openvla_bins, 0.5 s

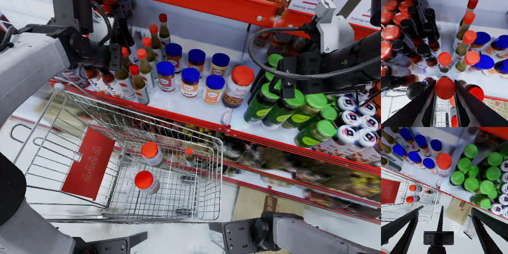R 216 -86 366, -13 2 99, 99 -10 13, 98. L -230 -207 546, 4 -25 97, 99 13 -1, 32. Camera 583, 6 -46 -88

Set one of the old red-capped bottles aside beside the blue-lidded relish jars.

128 128 128 128 128 128 255 123 142 91 131 129 131 0
